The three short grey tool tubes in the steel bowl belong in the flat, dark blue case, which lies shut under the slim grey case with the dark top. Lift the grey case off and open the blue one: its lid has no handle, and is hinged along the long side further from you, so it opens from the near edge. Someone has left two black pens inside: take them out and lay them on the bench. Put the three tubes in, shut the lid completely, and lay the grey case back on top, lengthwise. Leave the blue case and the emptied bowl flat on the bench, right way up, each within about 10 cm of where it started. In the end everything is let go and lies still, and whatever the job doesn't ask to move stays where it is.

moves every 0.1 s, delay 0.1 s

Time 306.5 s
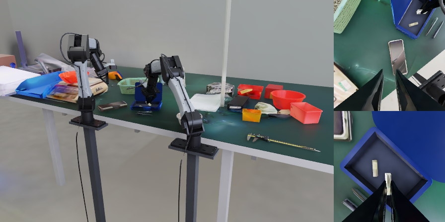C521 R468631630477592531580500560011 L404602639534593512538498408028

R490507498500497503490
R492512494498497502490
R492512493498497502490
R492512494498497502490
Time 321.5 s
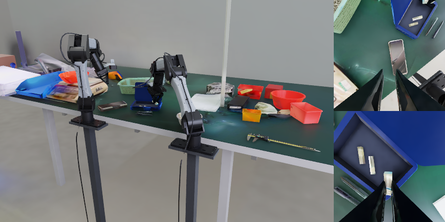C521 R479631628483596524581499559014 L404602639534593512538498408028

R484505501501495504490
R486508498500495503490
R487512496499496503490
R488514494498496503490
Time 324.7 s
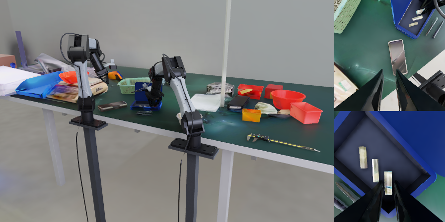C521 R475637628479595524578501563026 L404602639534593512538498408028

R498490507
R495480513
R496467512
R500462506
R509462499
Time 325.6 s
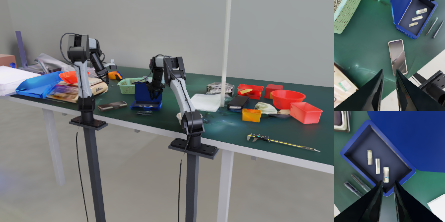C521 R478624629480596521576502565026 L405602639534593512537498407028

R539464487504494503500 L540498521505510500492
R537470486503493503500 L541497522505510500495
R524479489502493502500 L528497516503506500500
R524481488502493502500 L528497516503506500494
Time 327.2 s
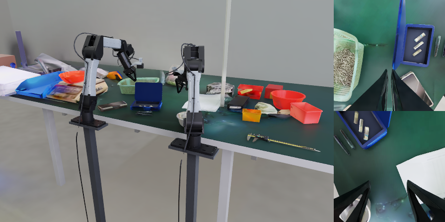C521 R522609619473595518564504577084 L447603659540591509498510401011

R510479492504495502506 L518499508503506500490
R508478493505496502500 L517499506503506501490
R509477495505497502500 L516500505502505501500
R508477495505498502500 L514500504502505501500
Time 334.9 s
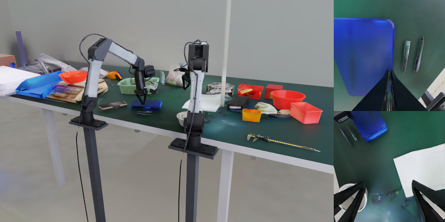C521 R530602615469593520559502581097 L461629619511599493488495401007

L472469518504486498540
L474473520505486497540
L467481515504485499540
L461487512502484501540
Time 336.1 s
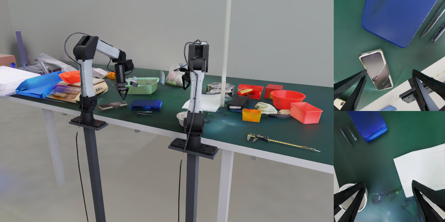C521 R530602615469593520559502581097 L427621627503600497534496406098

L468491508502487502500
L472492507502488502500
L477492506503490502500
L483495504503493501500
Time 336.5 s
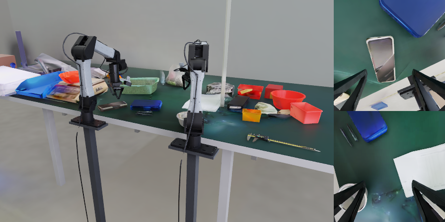C521 R530602615469593520559502581097 L418621629500600496547497412098

L487497503503496500500
L489499503503497500500
L490499505503497499500
L491498506504498499500
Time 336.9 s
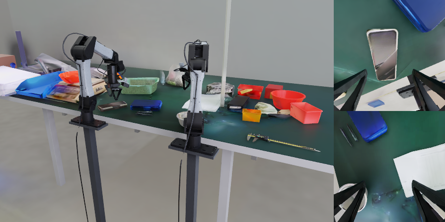C521 R530602615469593520559502581097 L414622629499600495551496414098

L492499506504498499500
L493498505503499499500
L494496505503499499500
L496494505503500499500
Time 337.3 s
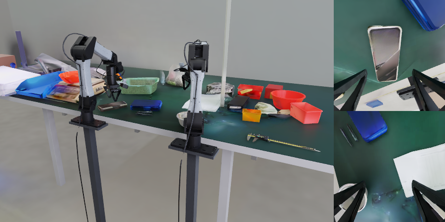C521 R530602615469593520559502581097 L413624629499600495553496415098

L497494505503500499500
L497494505503500499500
L497494505503500499500
L498494504503501499500
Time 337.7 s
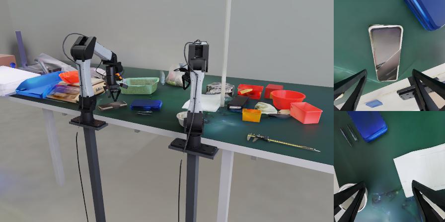C521 R530602615469593520559502581097 L412624629499600495553496415098

L499494504503501499500
L500495503
L500497502
L500498502
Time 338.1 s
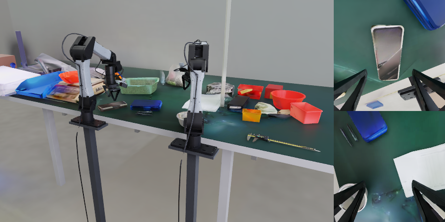C521 R530602615469593520559502581097 L412623630500600497552498415098

L500499502
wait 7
L500507500
L498515499
L497523496
L495528489496499502500
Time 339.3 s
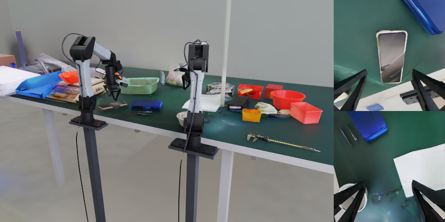C521 R530602615469593520559502581097 L412624632501600502552501415098

L496527489495499502500
L496526489494499502500
L497525490494500502500
L496523489494500502500
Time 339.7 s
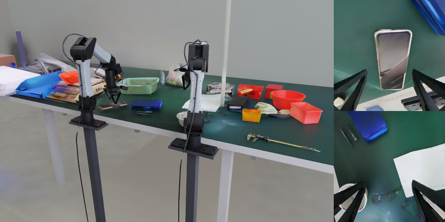C521 R530602615469593520559502581097 L412630633501600503553502415098

L496521489494500502500
L496521489494499502500
L497521489494500502500
L497520489494500502500
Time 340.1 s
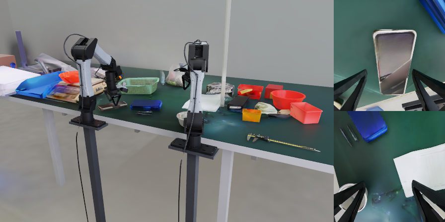C521 R530602615469593520559502581097 L412633633502600503553502415098

L496517488494500502500
L496514488494500502500
L496513488494500502500
L497513488494500502500
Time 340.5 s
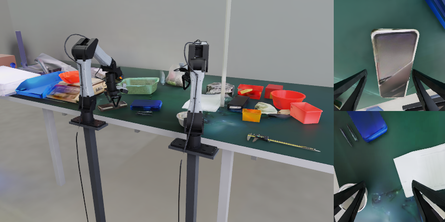C521 R530602615469593520559502581097 L412634633501600503553502415098

L497512488494500502500
L497512489494499502500
L497509491496499501500
L498506494
L499502497
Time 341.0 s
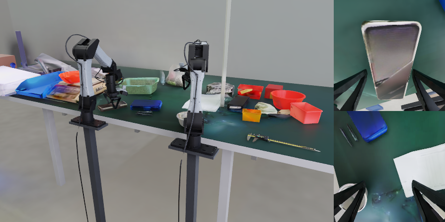C521 R530602615469593520559502581097 L411637631500600499553499415098

hold
hold
hold
L500500501500500500460
L500500501500500500460
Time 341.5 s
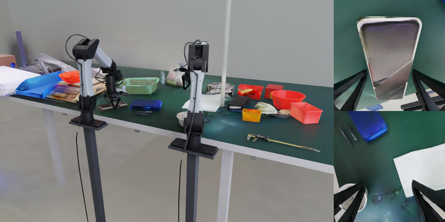C521 R530602615469593520559502581097 L411637630500600498553499415088

L500500500500500500460
L500500501500500500460
L500500501500500500460
L500500501500500500460
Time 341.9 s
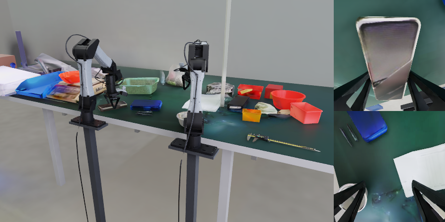C521 R530602615469593520559502581097 L411637630500600498553498415074

L503489507
L505478514
L505460514
L505445513504500499490
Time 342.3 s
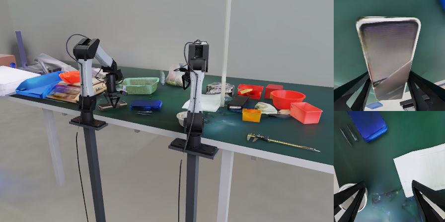C521 R530602615469593520559502581097 L411635630499600494553496415074

L516448510506504498490
L527453510508508497490
L540467508507513497490
L547478503505516497490
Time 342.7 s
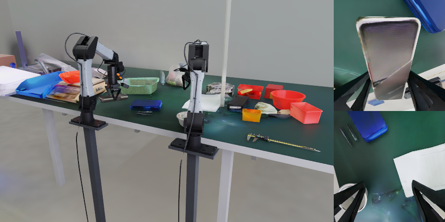C521 R530602615469593520559502581097 L415623632497600495549497413074

L549486502504516498490
L548491500502516498490
L548491500502516498490
L549490500502516498490
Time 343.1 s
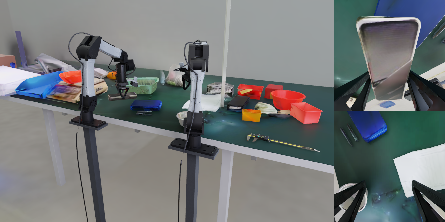C521 R530602615469593520559502581097 L429621632497600497533498406074

L537489500502512498490
L537490500502513498490
L540490499502515498490
L549490499502518497490
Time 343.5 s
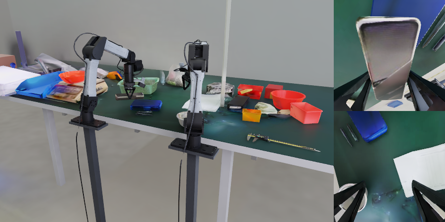C521 R530602615469593520559502581097 L440622632497600497521498402074

L537490498502515497490
L537490498502515497490
L540490498501516498490
L545490498501517497490
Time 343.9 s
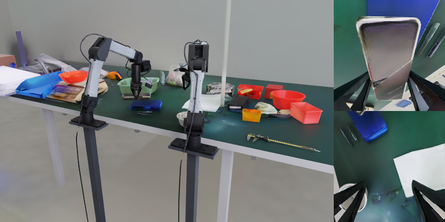C521 R530602615469593520559502581097 L451622632497600498507498400074

L532491497501513497490
L524495497501511497490
L521499498501510497490
L523501497501510497490
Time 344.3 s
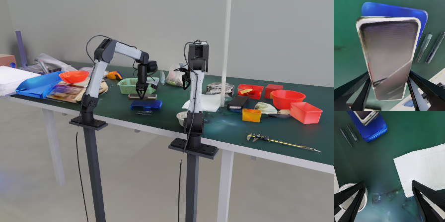C521 R530602615469593520559502581097 L459623632496600498496498400074

L521500497501509497490
L518498499502507496490
L515497500502505496490
L512498499502504496490
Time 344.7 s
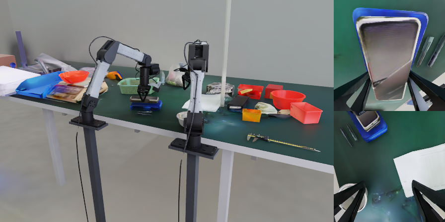C521 R530602615469593520559502581097 L462627632495600497491497400074

L510500497501504497490
L508503496501504498490
L505506493500504499490
L504505493499504500490
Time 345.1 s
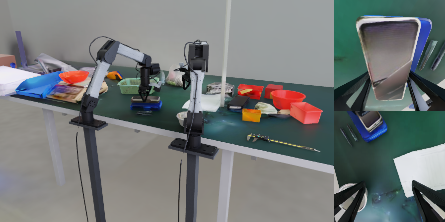C521 R530602615469593520559502581097 L464628633498600499491499400074

L503501493499504500490
L504499493499504500490
L504499493499504500490
L504499493499504500490
L504499493499504500490
L504499493499504500490
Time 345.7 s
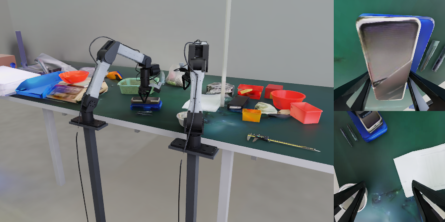C521 R530602615469593520559502581097 L464628633498600499491499400074

L503499495500503500490
L502499498
hold
hold
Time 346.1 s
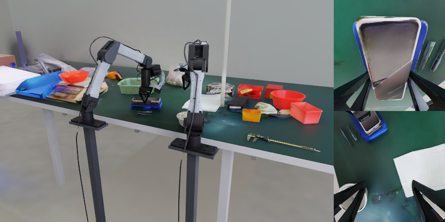C521 R530602615469593520559502581097 L465629632498600499487499401074

hold
L500499501500499499526
L500499500500499499526
L499499500500500500522
hold
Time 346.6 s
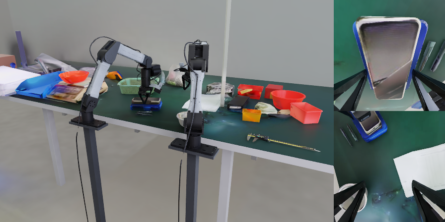C521 R530602615469593520559502581097 L465629632498600499487499401098

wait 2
L501488501
L503477502
L505465504502500497500
L507458506504499494500
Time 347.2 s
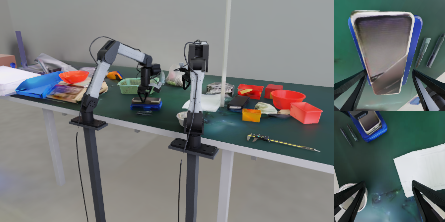C521 R530602615469593520559502581097 L464626631495600497487497401098

L497451498506500491500
L492440494509500488500
L489441491509500487500
L486452489507500490500
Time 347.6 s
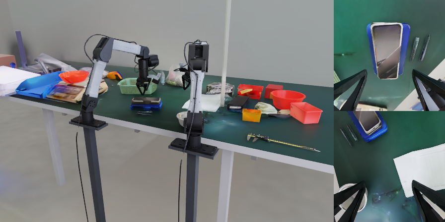C521 R530602615469593520559502581097 L463611630503600503487504401098

L490477492503500496500
L494493495
L497501498
L497502498
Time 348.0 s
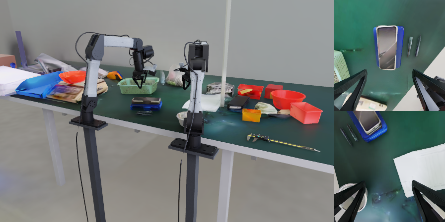C521 R530602615469593520559502581097 L460602628509599508488509401098

L497501499
hold
hold
hold
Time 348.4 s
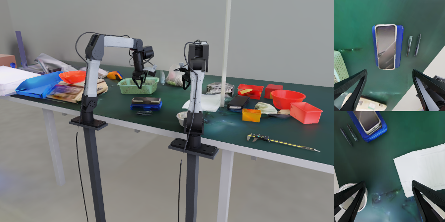C521 R530602615469593520559502581097 L459602627509599507488508401098

hold
hold
hold
hold
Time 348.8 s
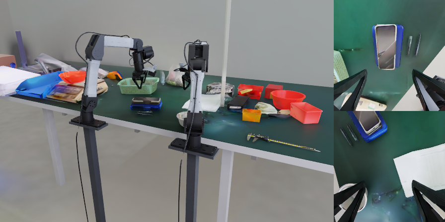C521 R530602615469593520559502581097 L459602627509599507488508401098

hold
hold
hold
hold
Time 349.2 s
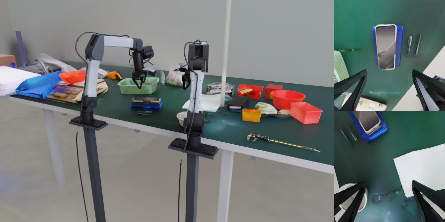C521 R530602615469593520559502581098 L459602627509599507487509401098

hold
hold
hold
hold
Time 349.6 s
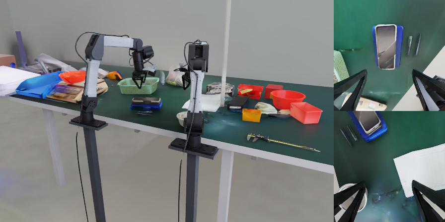C521 R530602615469593520559502581098 L459602627509599507487509401098

done
